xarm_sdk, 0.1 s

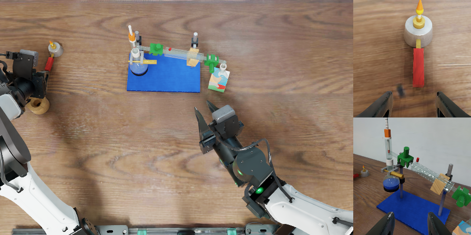R 291 -36 210, 88 48 -6, 48 -88 2, 31. L 470 434 40, 77 -13 -63, -17 -99 -1, 40. Camera 31 33 906, 32 -1 -95, -1 -100 1
right.set_servo_cartesian([291.4, -36.1, 209.6, 158.5, -86.3, 50.3])
right.set_gripper_position(286)
left.set_servo_cartesian([470.1, 433.8, 39.8, -179.2, -50.8, -10.4])
left.set_gripper_position(366)

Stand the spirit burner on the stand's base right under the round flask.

right.set_servo_cartesian([290.3, -43.5, 208.2, 178.3, -87.1, 28.0])
right.set_gripper_position(274)
left.set_servo_cartesian([473.8, 430.9, 43.6, -179.2, -51.6, -11.3])
left.set_gripper_position(365)
